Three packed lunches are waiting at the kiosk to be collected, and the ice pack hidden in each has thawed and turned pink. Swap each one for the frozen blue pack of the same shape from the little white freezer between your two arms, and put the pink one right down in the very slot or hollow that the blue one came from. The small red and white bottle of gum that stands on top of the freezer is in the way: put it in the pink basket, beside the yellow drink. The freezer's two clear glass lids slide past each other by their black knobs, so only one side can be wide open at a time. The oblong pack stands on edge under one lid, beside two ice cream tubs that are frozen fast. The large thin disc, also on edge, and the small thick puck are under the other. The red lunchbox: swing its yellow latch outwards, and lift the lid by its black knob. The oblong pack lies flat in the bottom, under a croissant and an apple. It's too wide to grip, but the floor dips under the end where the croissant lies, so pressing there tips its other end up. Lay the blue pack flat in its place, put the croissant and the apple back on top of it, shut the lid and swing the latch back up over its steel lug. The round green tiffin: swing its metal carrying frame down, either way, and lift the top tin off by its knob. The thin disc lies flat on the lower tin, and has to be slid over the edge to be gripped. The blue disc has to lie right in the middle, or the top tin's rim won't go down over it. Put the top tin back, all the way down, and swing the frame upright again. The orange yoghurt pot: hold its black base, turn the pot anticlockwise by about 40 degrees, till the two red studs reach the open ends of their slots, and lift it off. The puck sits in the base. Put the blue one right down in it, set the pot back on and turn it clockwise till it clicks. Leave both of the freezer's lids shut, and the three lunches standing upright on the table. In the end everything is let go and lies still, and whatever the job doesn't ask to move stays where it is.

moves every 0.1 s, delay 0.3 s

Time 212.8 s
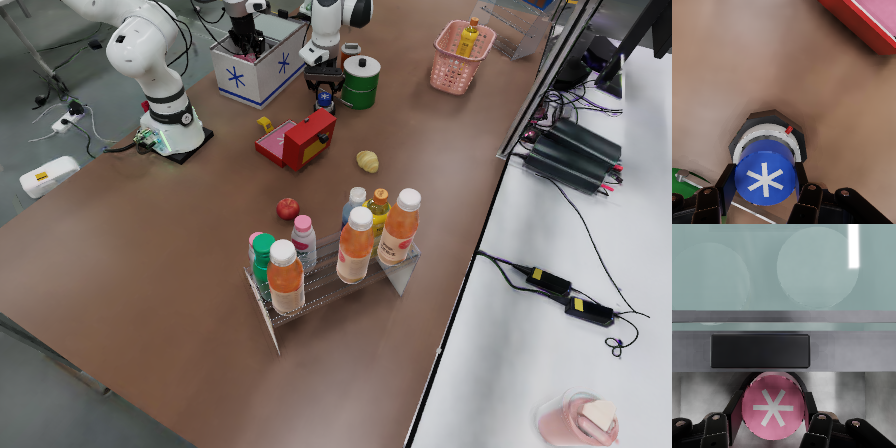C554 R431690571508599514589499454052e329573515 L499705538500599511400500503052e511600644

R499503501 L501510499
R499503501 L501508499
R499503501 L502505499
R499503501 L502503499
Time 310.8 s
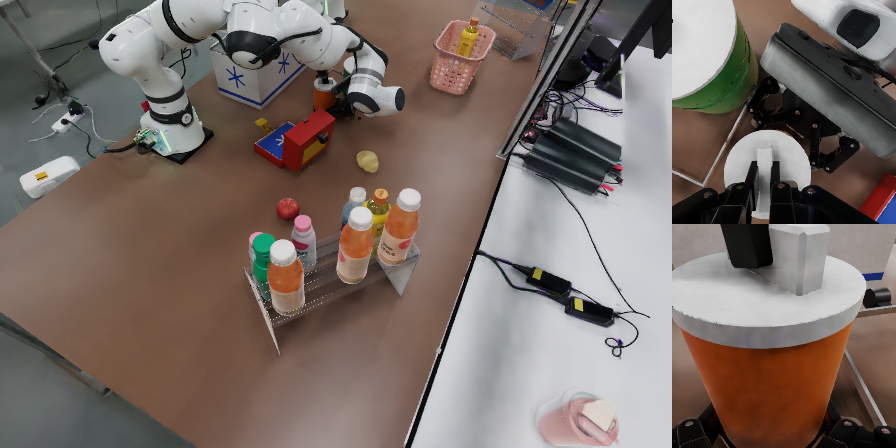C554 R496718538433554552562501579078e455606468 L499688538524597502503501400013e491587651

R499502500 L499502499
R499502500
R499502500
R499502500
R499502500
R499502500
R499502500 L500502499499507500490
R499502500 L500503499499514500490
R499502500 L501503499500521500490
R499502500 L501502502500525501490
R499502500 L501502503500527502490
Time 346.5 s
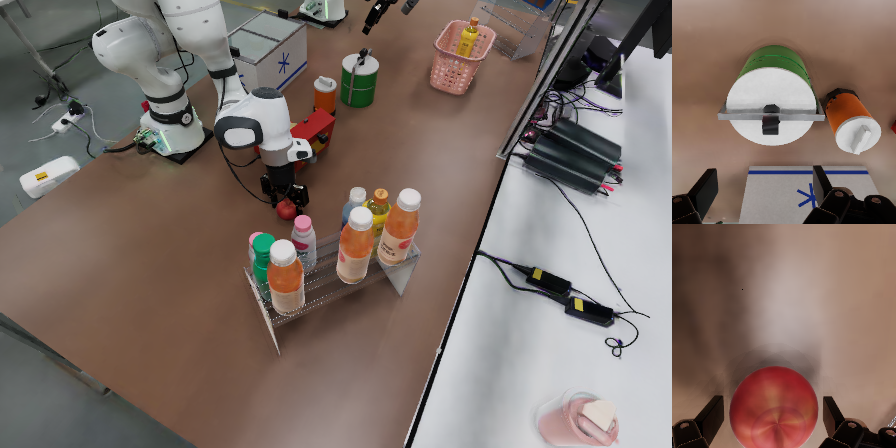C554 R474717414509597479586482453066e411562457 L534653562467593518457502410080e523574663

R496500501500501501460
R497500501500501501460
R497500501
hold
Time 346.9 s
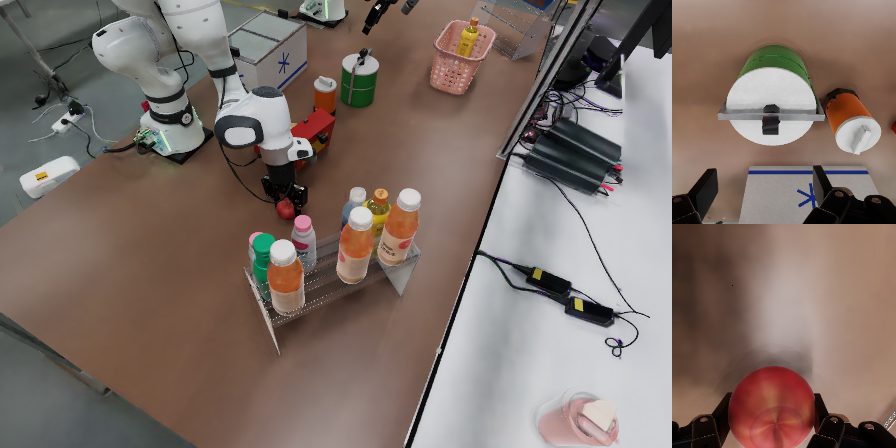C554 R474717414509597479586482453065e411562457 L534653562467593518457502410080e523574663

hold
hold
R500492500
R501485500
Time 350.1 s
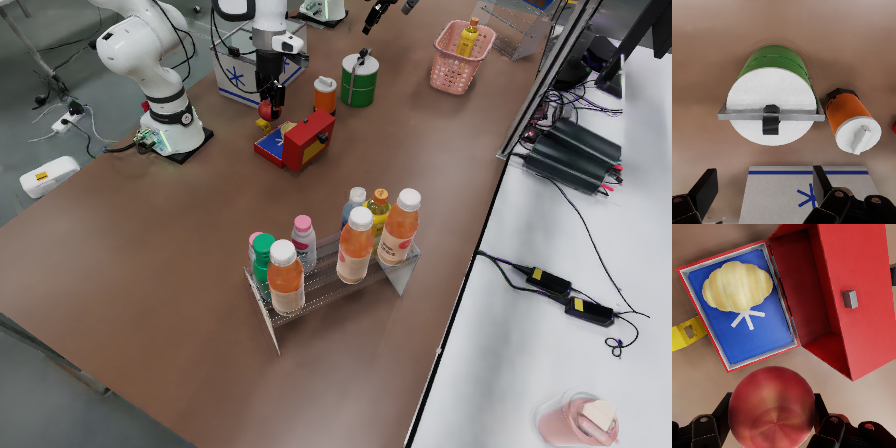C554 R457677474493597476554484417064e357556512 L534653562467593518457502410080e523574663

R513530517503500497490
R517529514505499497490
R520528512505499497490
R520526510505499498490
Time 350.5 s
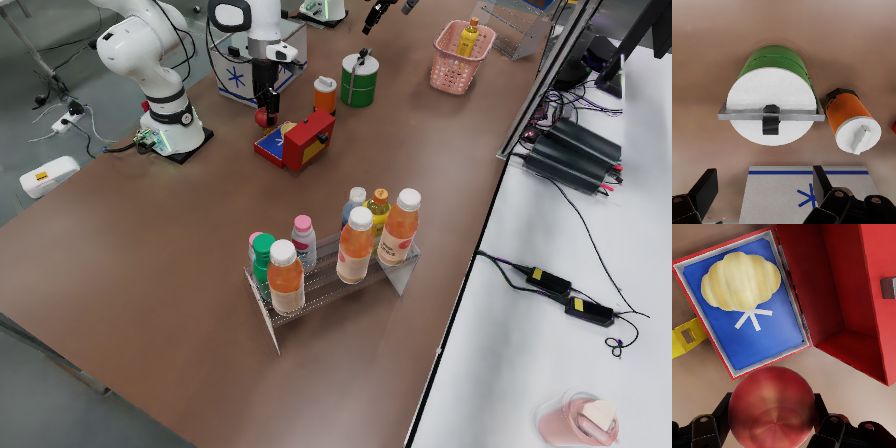C554 R453686476494596473551480416064e360555512 L534653562467593518457502410080e523574663

R520522509504498499490
R521519509504498499490
R521516509503497498490
R522514510503497498490
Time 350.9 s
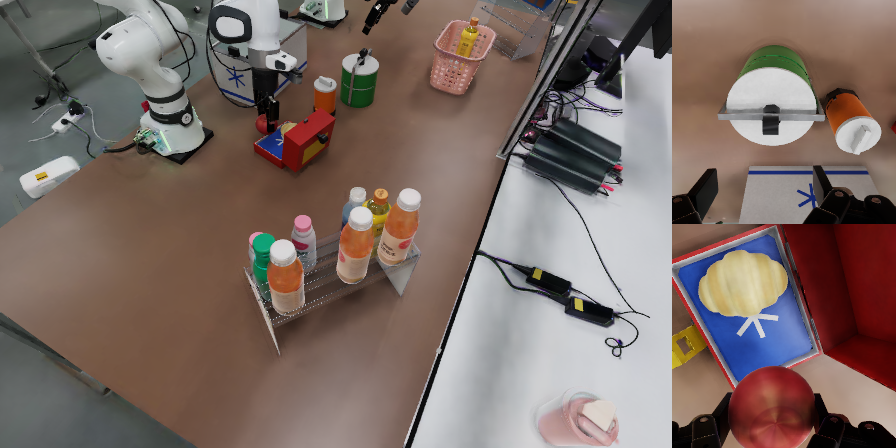C554 R453693477495597475550481415064e366553511 L534653562467593518457502410080e523574663

R522513510503497498490
R521513510503497498490
R522510510503497497490
R522508511504497497490
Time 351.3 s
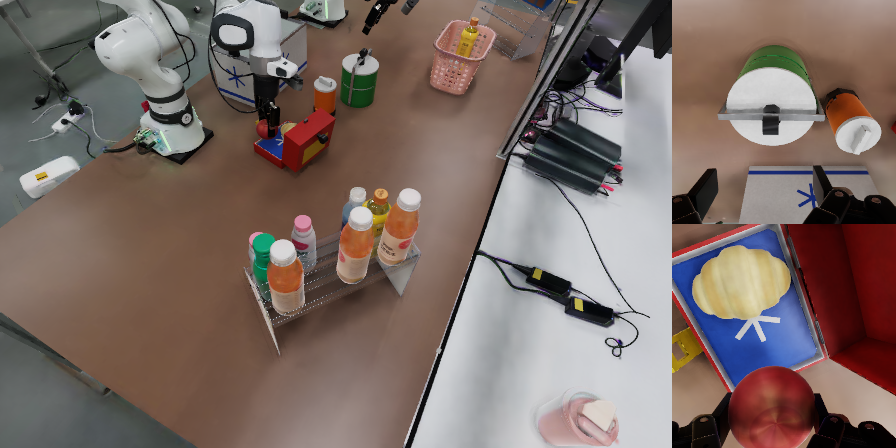C554 R453696476494597475550481415064e371552509 L534653562467593518457502410080e523574663

R521505511504497497490
R521504511503497498490
R521503510503497498490
R521503510503497498490
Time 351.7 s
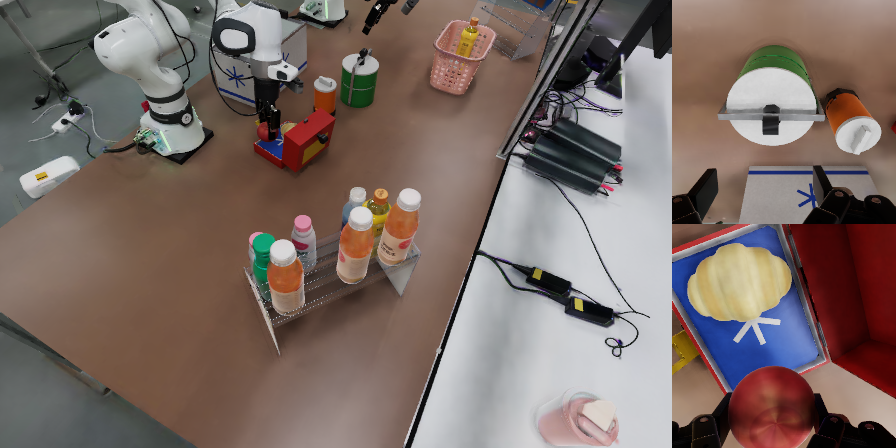C554 R454699476494597475550481415064e375552508 L534653562467593518457502410080e523574663

R517503511504498498490
R511504509503499500490
R504505506
R500504503
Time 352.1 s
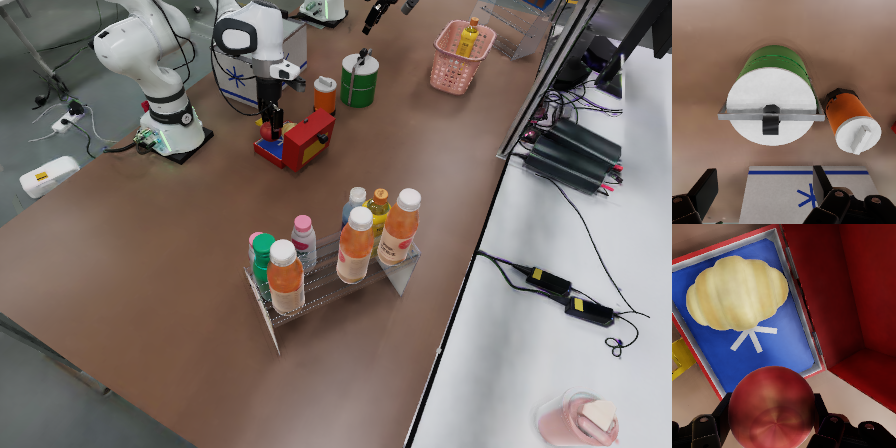C554 R458698477497597475551480416064e376551507 L534653562467593518457502410080e523574663

R499502501
hold
R499498498
R499498498
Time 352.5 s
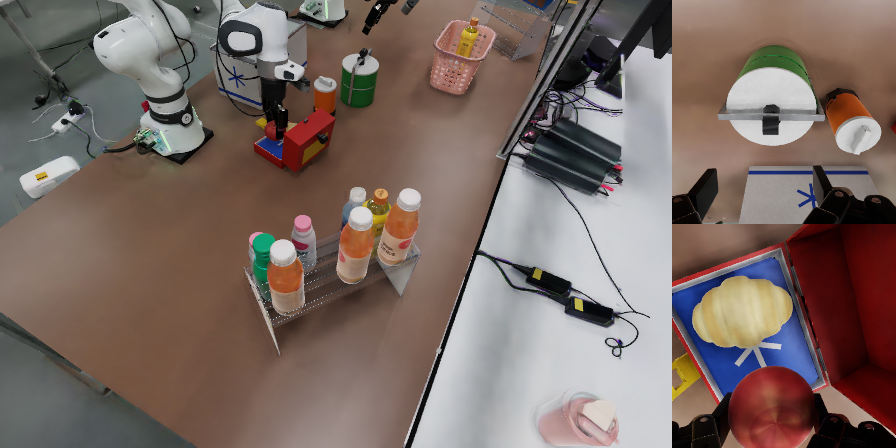C554 R459700479496597478551483416064e380551505 L534653562467593518457502410080e523574663

R499498498
R499498498
R499498498
R499498498
R499498498
R499502497
R499506496
R499516496
R498525498
R497529502
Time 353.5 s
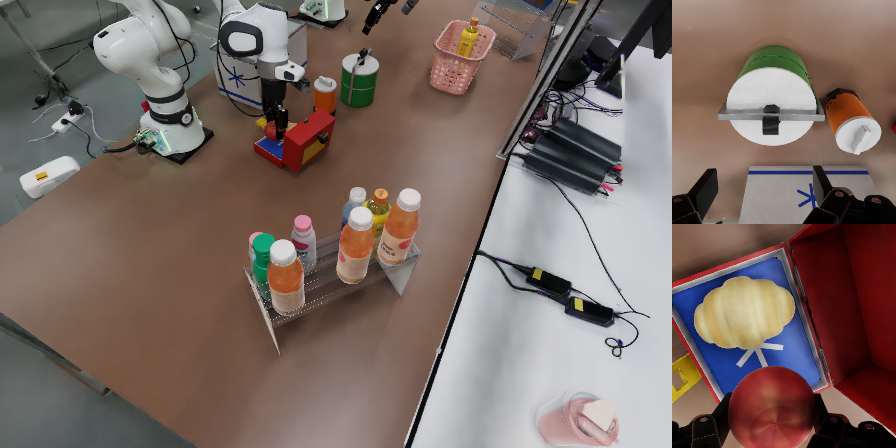C554 R459700479496597477552482416064e381551504 L534653562467593518457502410080e523574663

R497529507505501501490
R498522510507501501490
R500514511507501501490
R502508510505500500490
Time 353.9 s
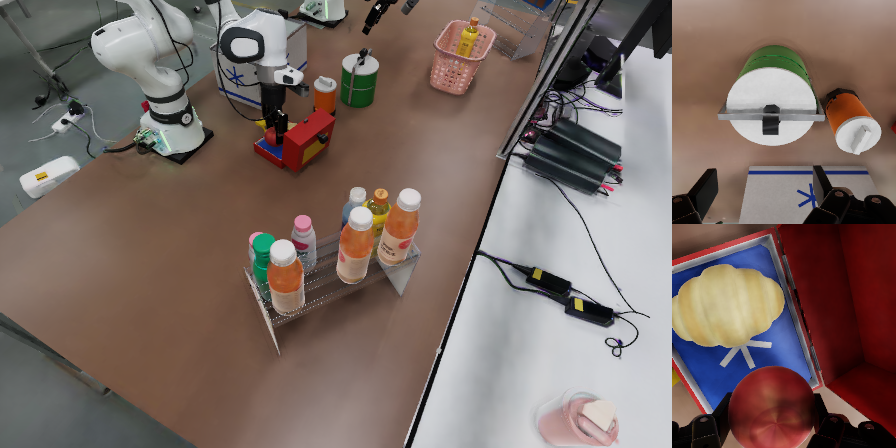C554 R459705476498596472552477418064e386551503 L534653562467593518457502410080e523574663

R503505508504500500490
R503504507503500500517
R502504506503500500517
R501504506503500500517
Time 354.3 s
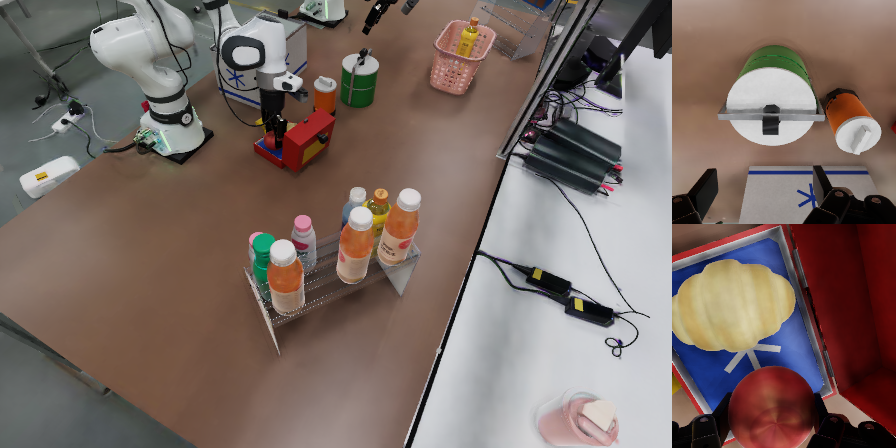C554 R458707477497597475552480417064e391551500 L534653562467593518457502410080e523574663

R501503505503501501512
R501502503
hold
hold
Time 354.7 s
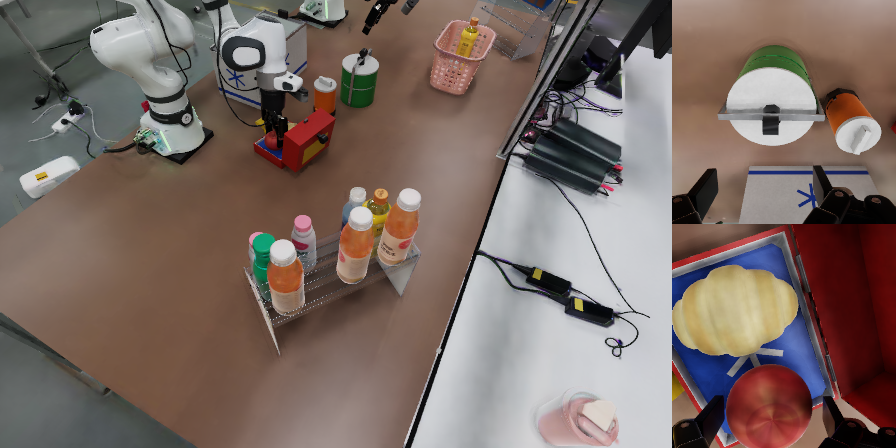C554 R459708478498597476552481417081e391551499 L534653562467593518457502410080e523574663

R498500498
R498499498
R498499498
R498499498
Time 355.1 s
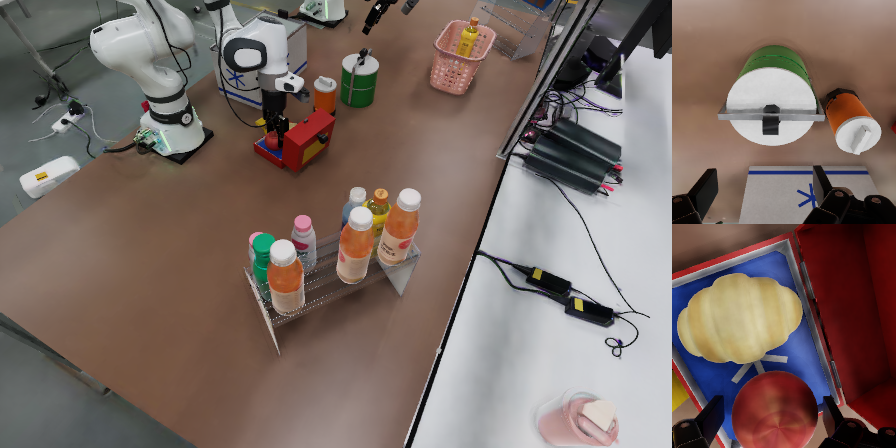C554 R459709479497598478551483416081e393550497 L534653562467593518457502410080e523574663

R498499498
hold
R499489500
R500479500
R501455500
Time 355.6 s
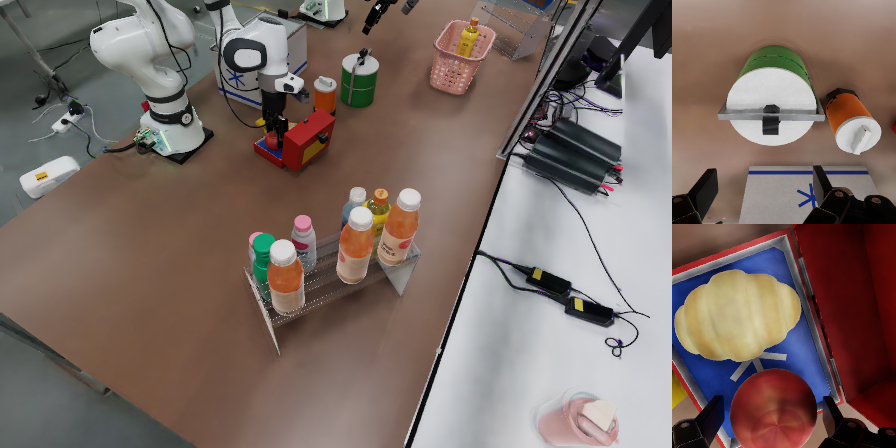C554 R459709478497598478551483416081e392550497 L534653562467593518457502410080e523574663

R503432496496498497500
R506416494495500496500
R506430494494500495500
R505431494495503495500
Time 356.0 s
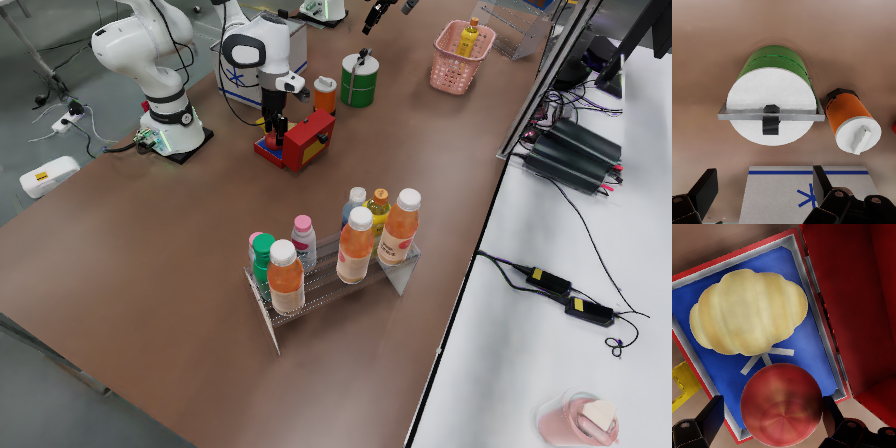C554 R458705480492598483550489414081e387550499 L534653562467593518457502410080e523574663

R505449494499511498500
R508460494502518501500
R513469495505524502491
R516476495506527503491
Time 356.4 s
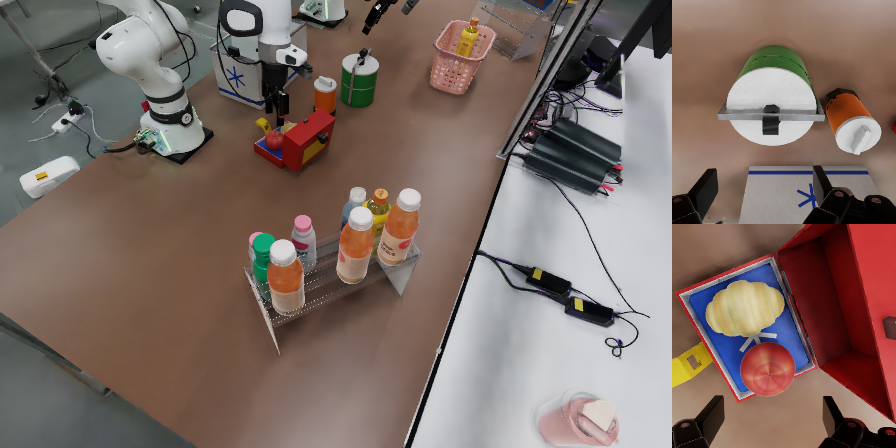C554 R460684479493597479547484413081e367553508 L534653562467593518457502410080e523574663

R518480496506529503488
R520484498507529504500
R522486499508529506492e541490476
R524487500509529507500
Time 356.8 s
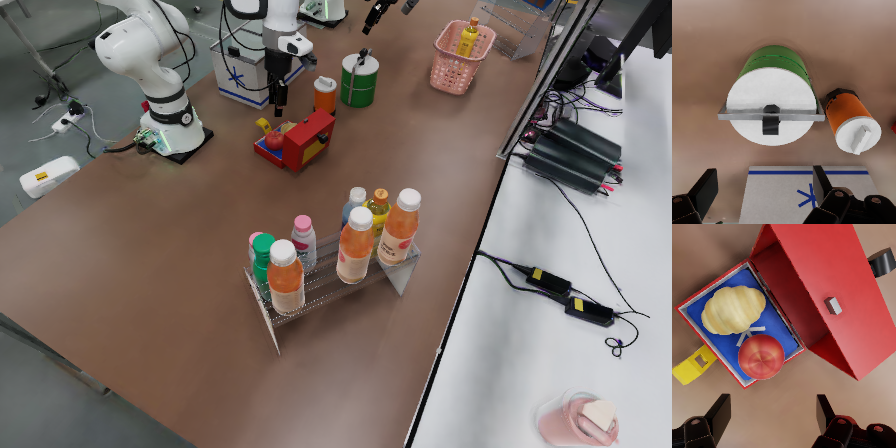C554 R462675477487598483529487405072e366553510 L534653562467593518457502410080e523574663

R527488499509529508492
R529488497509528509500
R532490494509527511493
R535491491509526513500
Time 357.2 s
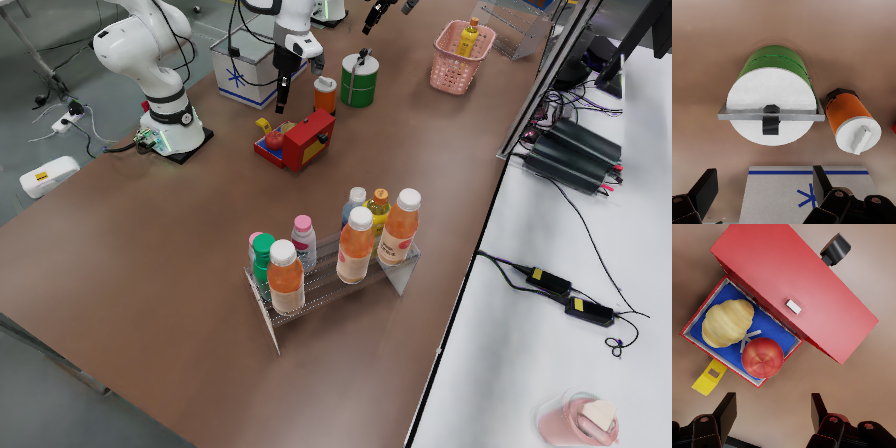C554 R466670475478597493502493400064e375551505 L534653562467593518457502410080e523574663

R540494486509524516493
R543497481509521518500
R547500478509519520489
R549503477510518521492
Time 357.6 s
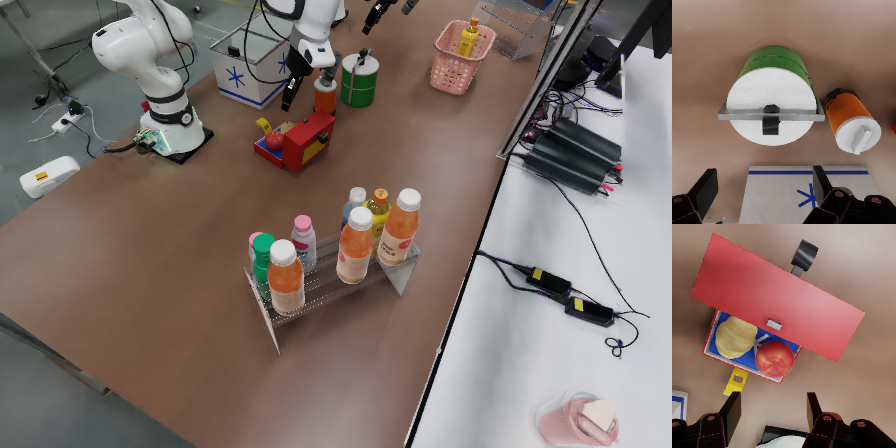C554 R473666473467594510473501404057e391551492 L534653562467593518457502410080e523574663

R550505477510517522493
R550507477510516522500
R547512479511514523500
R544517482511512523500
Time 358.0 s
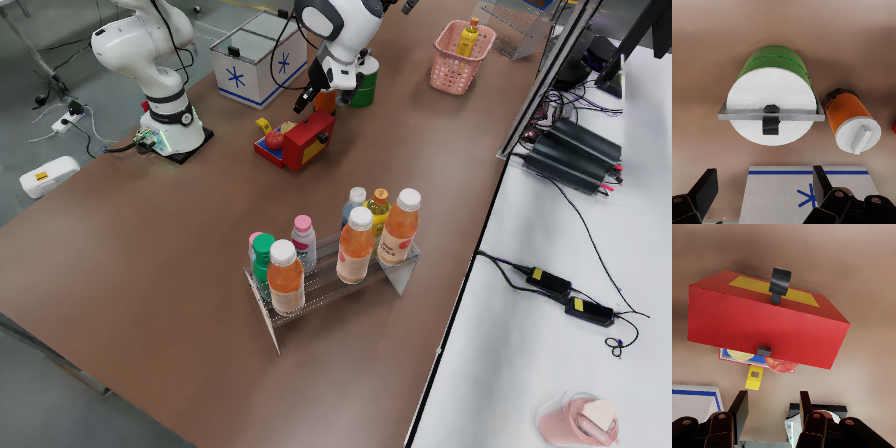C554 R484665468452584527455503411045e410558472 L534653562467593518457502410080e523574663

R537524485511508522500
R531527489510506520500
R526525492509504516500
R522521494507503513500
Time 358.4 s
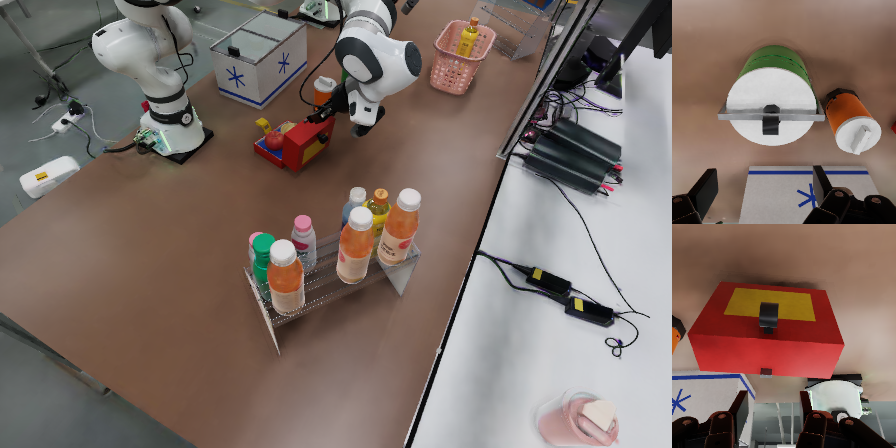C554 R492668462441569543443502418045e427573456 L534653562467593518457502410080e523574663

R519514495505502510500
R516509497504502507500
R515506498503502505500
R513505499502502504500
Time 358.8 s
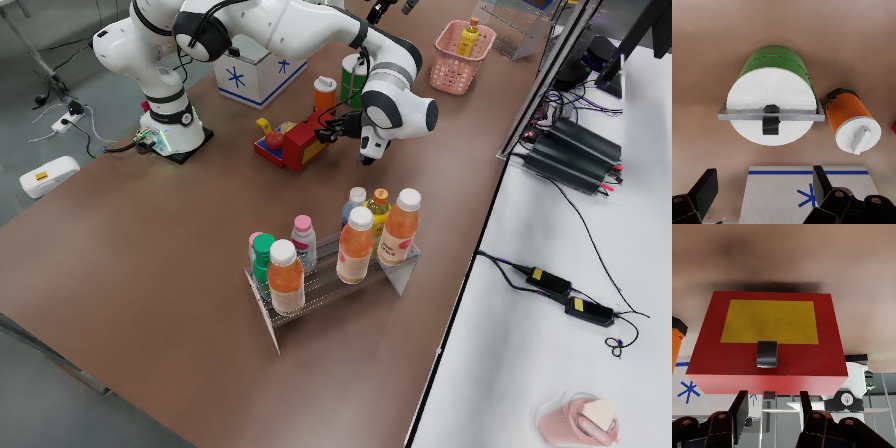C554 R497677459431550553440501420045e442596448 L534653562467593518457502410080e523574663

R512504499502502504500
R511505500502502504500
R511505501502502504500
R511503503502502503500
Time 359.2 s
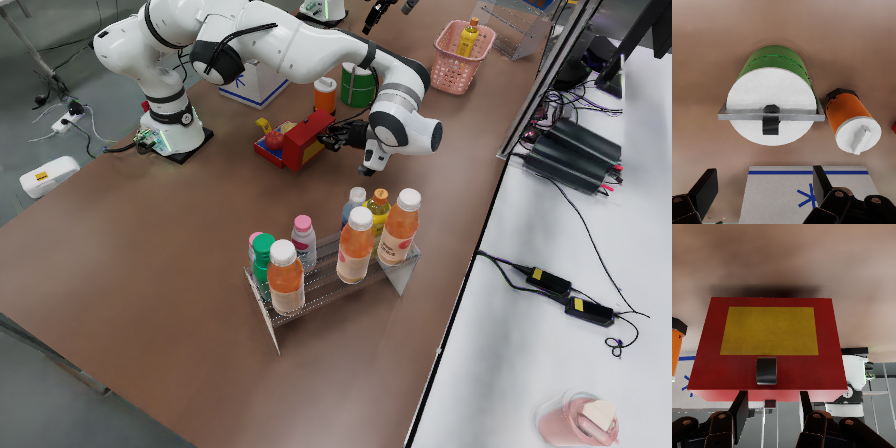C554 R498680458429545555439500421045e446606447 L534653562467593518457502410080e523574663

R510501503
R509499504
R508497504
R508495504
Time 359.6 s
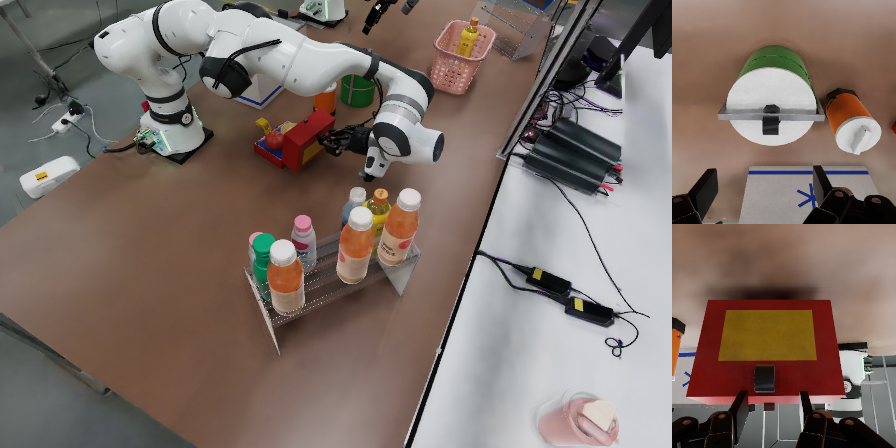C554 R499682457427540556439499421045e449614448 L534653562467593518457502410080e523574663

R507494504
R506495505
R504498505
R502500504
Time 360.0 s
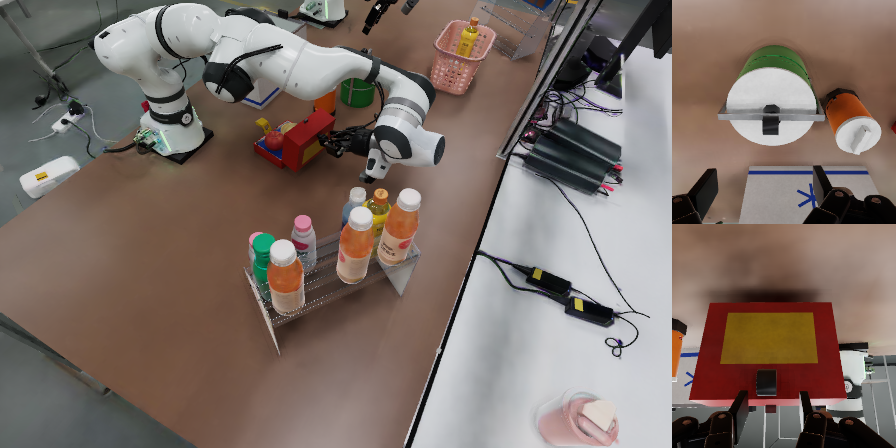C554 R500682457427540556439499421045e450617448 L534653562467593518457502410080e523574663

R501501502
hold
hold
hold
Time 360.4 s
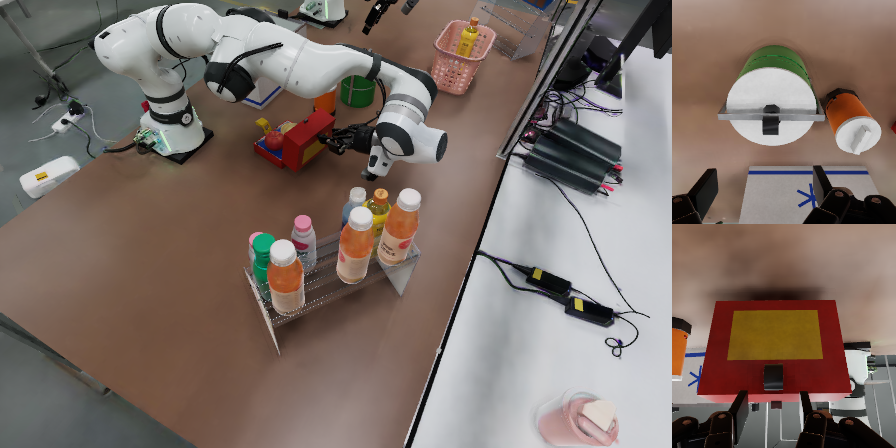C554 R501681458428540556438499422045e450617449 L534653562467593518457502410080e523574663

hold
R500498500
hold
hold
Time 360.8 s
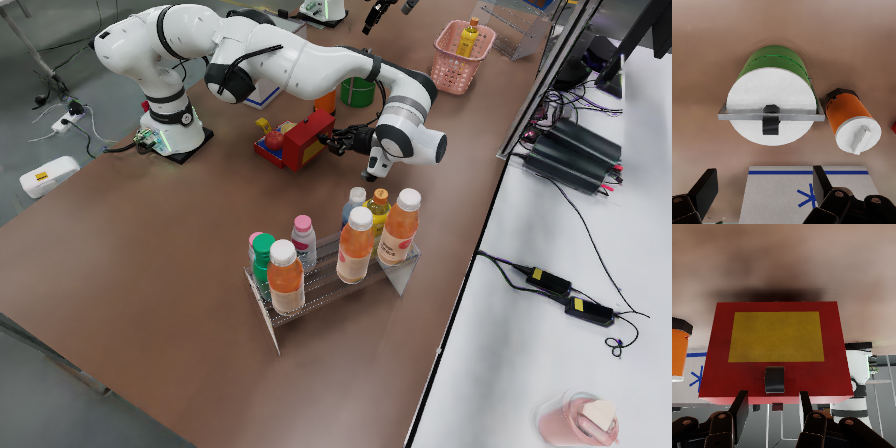C554 R501681458428540557438499422045e450617449 L534653562467593518457502410080e523574663

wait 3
R497503501
R495506502
R492509505
R490512507
R490512507
R489509506
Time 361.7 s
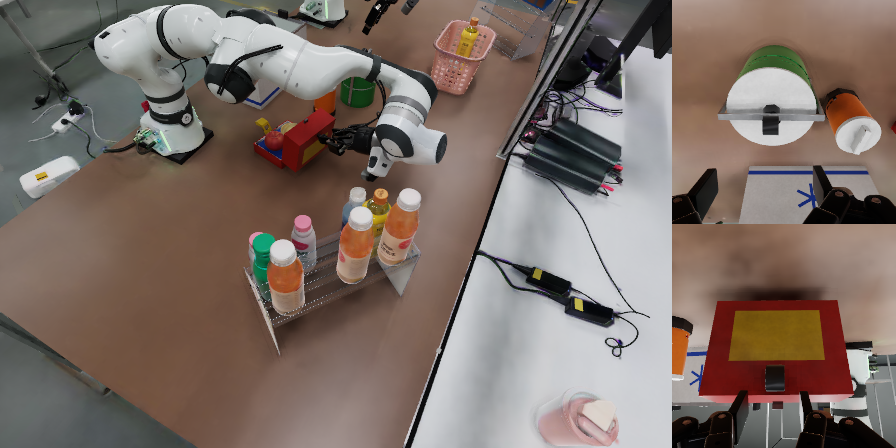C554 R501682459428539557438500422045e450617448 L534653562467593518457502410080e523574663

R489505505
R490501503
R490501503498499498500
R490502504498499498500
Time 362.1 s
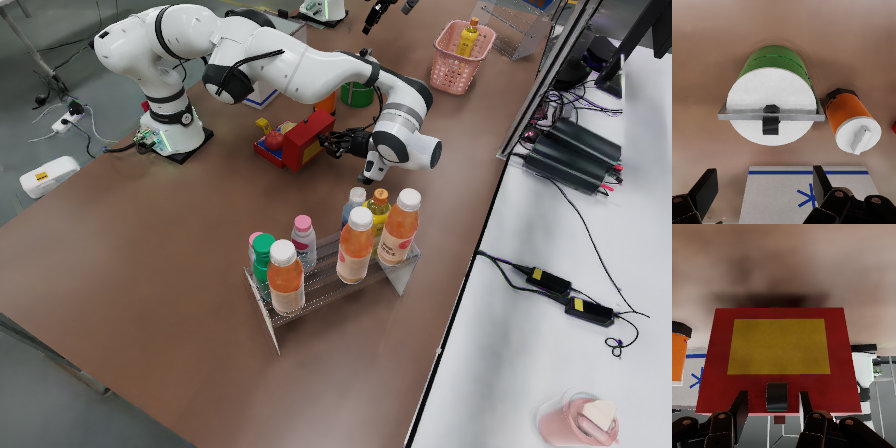C554 R500686461428538558437500422045e449617447 L534653562467593518457502410080e523574663

R490502504
R490501502
R492500501
R493499500
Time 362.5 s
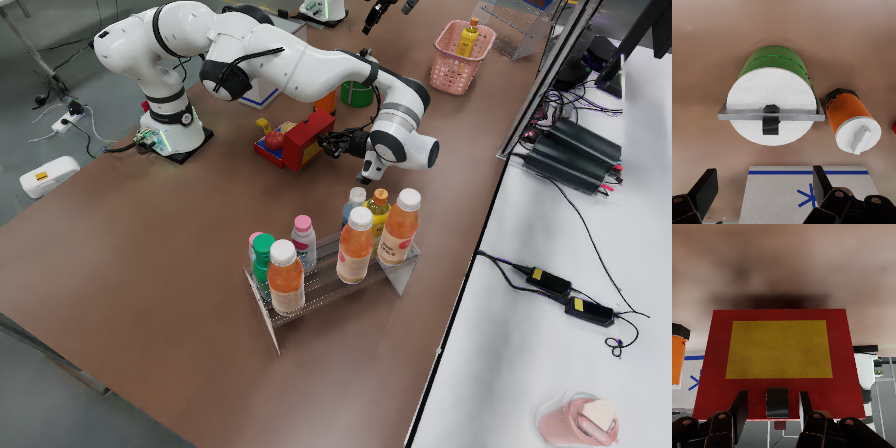C554 R498687462428539558437499422045e448614447 L534653562467593518457502410080e523574663

R494499499
R495499499
R493499499
R492500501
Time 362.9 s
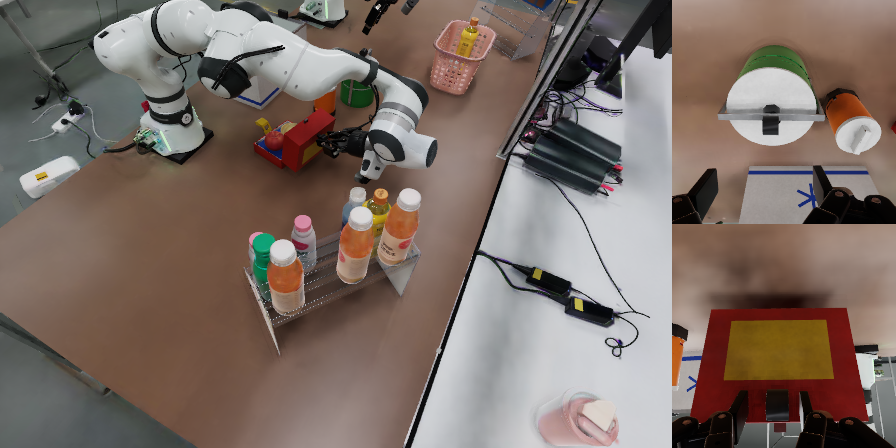C554 R498687462428539558437499422045e448612447 L534653562467593518457502410080e523574663

R492502502
R493504503
R496505502
R499504500
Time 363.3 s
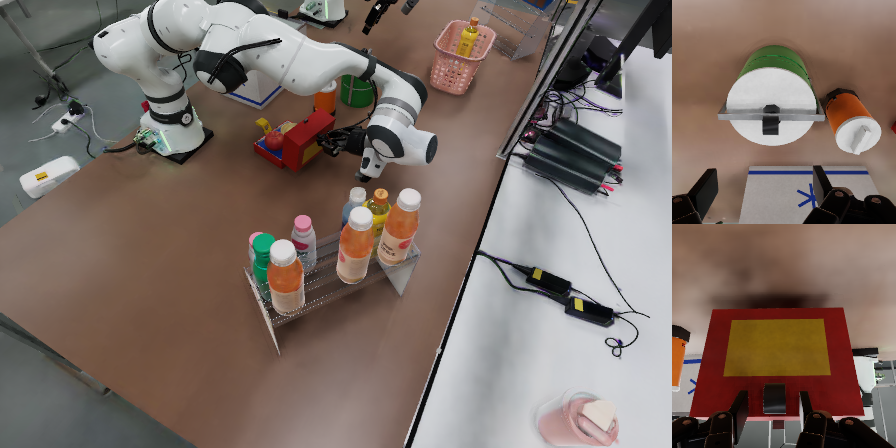C554 R497686462429541557437499422045e447609446 L534653562467593518457502410080e523574663

R501502498
R502501498
R503500498
R503500499
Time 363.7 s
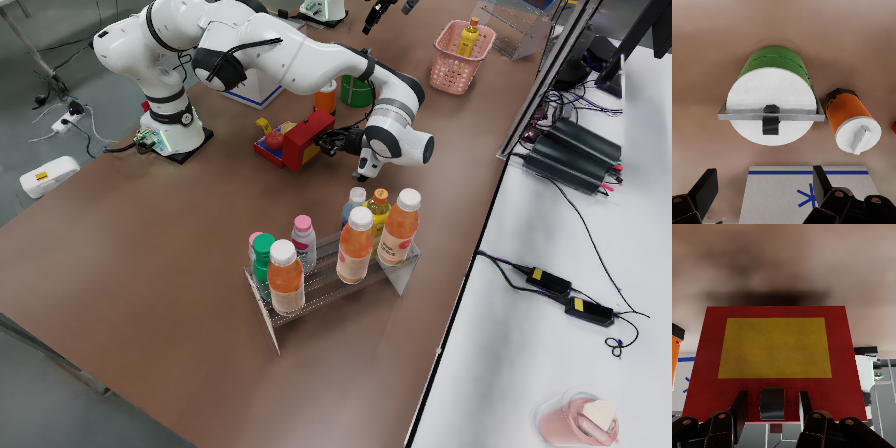C554 R496687463428540557438500422045e446608446 L534653562467593518457502410080e523574663

R503500499
R503500500
R503500500
R502501500
hold
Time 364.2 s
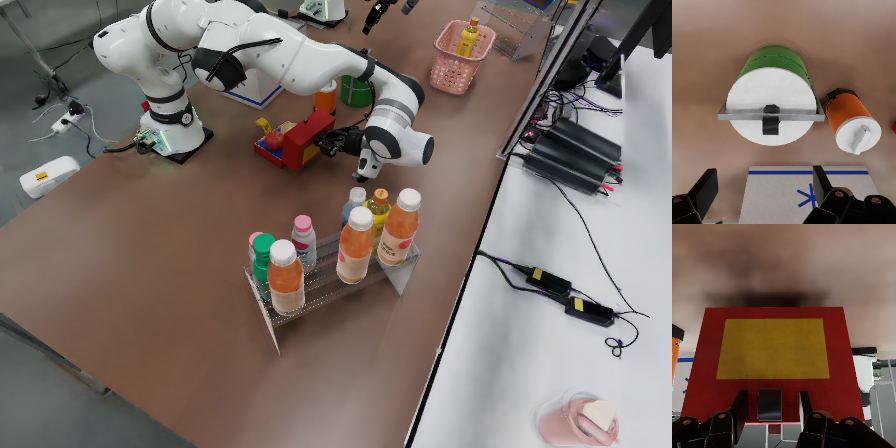C554 R496687462428540557438500422045e446608446 L534653562467593518457502410080e523574663

hold
hold
hold
hold
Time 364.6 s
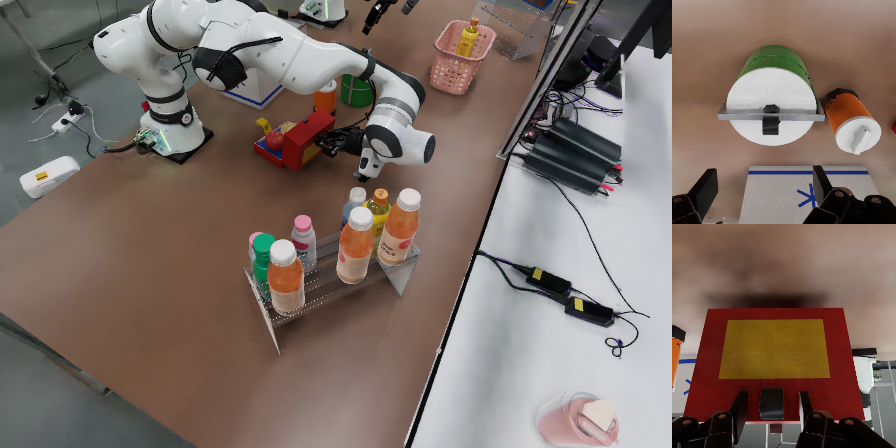C554 R496687462428541557438499422045e446608446 L534653562467593518457502410080e523574663

hold
R500500500501500500460
R500500500501500500460
R499499500501500500460
R499499501500500500473
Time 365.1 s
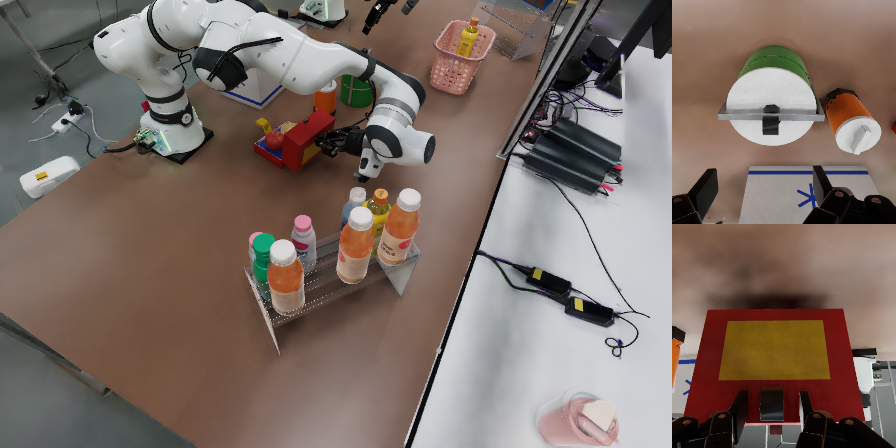C554 R496687462428541557438499422043e447608447 L534653562467593518457502410080e523574663

R499499501500500500480
R499499501500500500480
R499499501500500500480
R499499501
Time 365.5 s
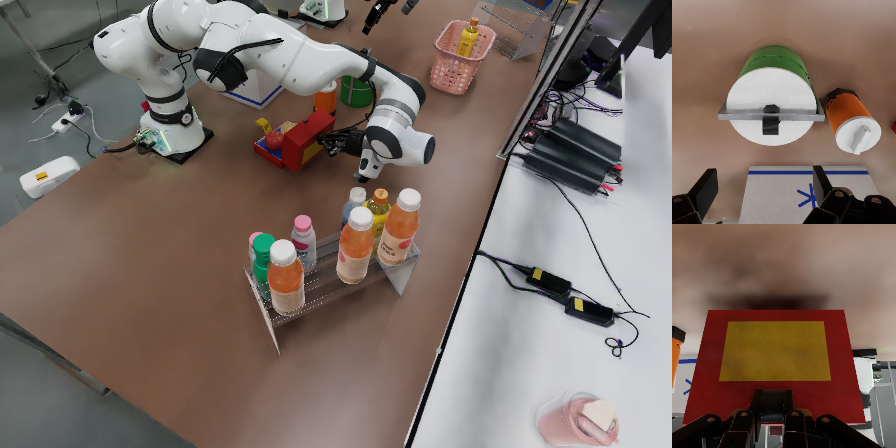C554 R496687462428541557438500422019e446608447 L534653562467593518457502410080e523574663

R499499501
R499499501
R499499501
R495496504497500497490
R490494507494500493490
R486490510492500490490
R481487513490500487490
R477485514488500486490
R474485515488500486490
R471486515488500486490
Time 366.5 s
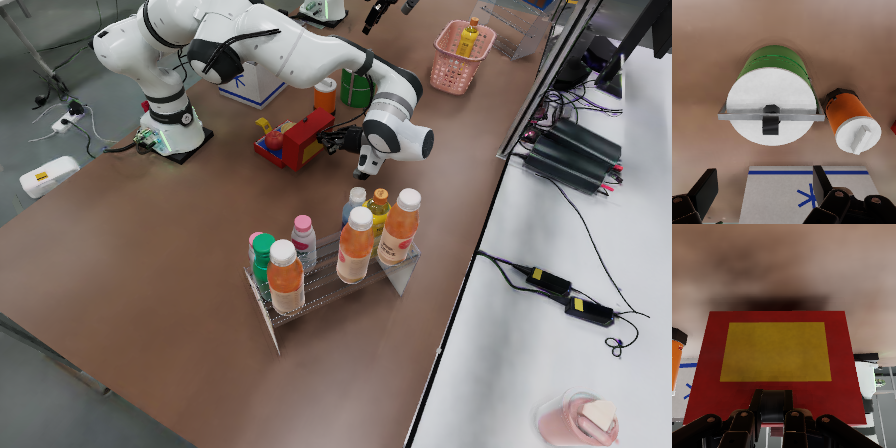C554 R496686464431547555437500422019e443599447 L534653562467593518457502410080e523574663

R470487516488500487490
R468488516489500487490
R467489516489501488490
R466490517489501488490
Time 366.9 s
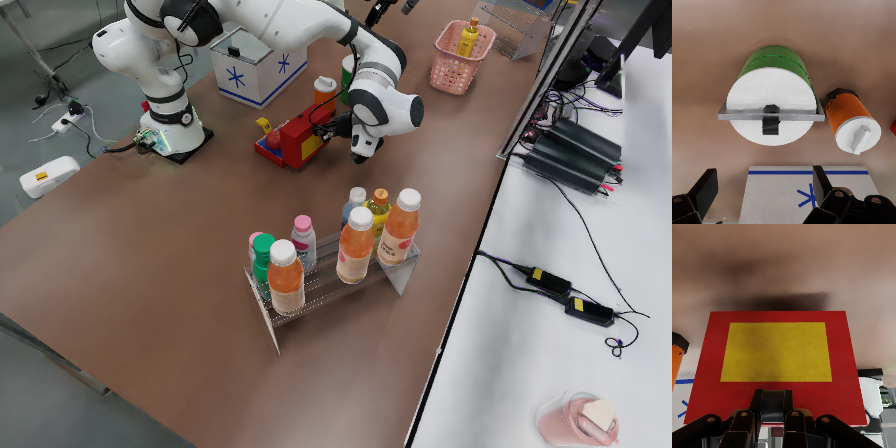C554 R492682467439562549438501422019e433582451 L534653562467593518457502410080e523574663

R466491516490501488490
R466493516490501487490
R466493516490501487490
R467495515489501487490
